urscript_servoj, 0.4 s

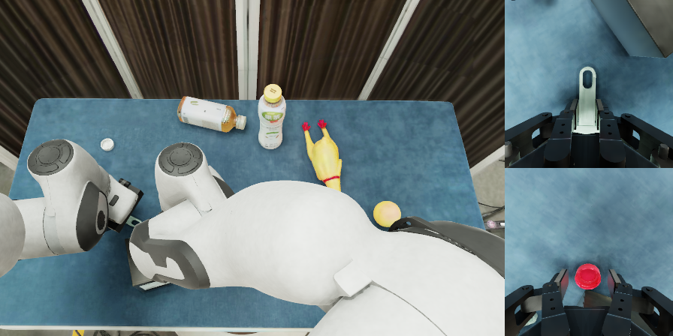R joints 23 29 17 -125 4 152 40, 405 129 25, -12 13 -98, -77 -63 1, 47. L joints 0 15 4 -148 -4 162 77, 439 284 26, -1 0 -100, -91 42 1, 20. Camera 210 -29 873, 38 1 -92, 1 -100 0
servoj([0.4065, 0.5011, 0.2941, -2.1860, 0.0726, 2.6577, 0.7027]) # right
rq_move(114) # right
servoj([-0.0060, 0.2598, 0.0779, -2.5772, -0.0653, 2.8269, 1.3493]) # left
rq_move(196) # left

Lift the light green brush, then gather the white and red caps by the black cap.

rq_move(244) # right
servoj([-0.0039, 0.2531, 0.0760, -2.5877, -0.0665, 2.8394, 1.3509]) # left
rq_move(135) # left
